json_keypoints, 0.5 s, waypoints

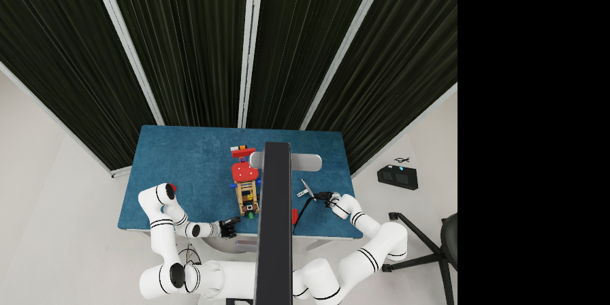R 416 -388 72, 46 71 -53, 35 -69 -63, 41, tips -9 71 133, -8 133 140, -15 90 84, -33 89 79, -52 94 76. L 271 3 78, 48 -88 3, -1 -4 -100, 38, tips -7 63 136, -5 123 143, 5 84 86, 23 85 82, 42 91 79. Camera -11 51 1268, 48 1 -88, 4 -100 1
{"right": {"points": [361.6, -473.8, 136.0, 405.7, -367.2, 91.2, 426.9, -409.3, 53.0], "thumb": [-9.2, 71.2, 133.3], "index": [-8.3, 133.2, 139.9], "middle": [-14.7, 89.7, 84.2], "ring": [-32.5, 89.2, 79.3], "little": [-51.7, 94.3, 76.4]}, "left": {"points": [213.4, 108.8, 73.6, 270.3, 2.1, 48.7, 270.9, 4.6, 106.5], "thumb": [-7.2, 63.4, 136.0], "index": [-5.3, 123.0, 143.3], "middle": [5.5, 83.6, 86.4], "ring": [23.3, 84.8, 81.7], "little": [41.9, 91.3, 79.1]}}

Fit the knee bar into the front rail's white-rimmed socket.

{"right": {"points": [366.5, -478.3, 122.7, 408.2, -372.3, 74.3, 429.6, -414.8, 37.2], "ring": [-32.6, 89.1, 79.4]}, "left": {"points": [216.4, 92.2, 66.3, 270.8, -14.6, 33.0, 273.0, -13.7, 98.7], "thumb": [-7.2, 63.6, 136.0], "index": [-5.3, 122.8, 143.3], "middle": [5.5, 83.6, 86.6], "ring": [23.4, 84.8, 81.9]}}
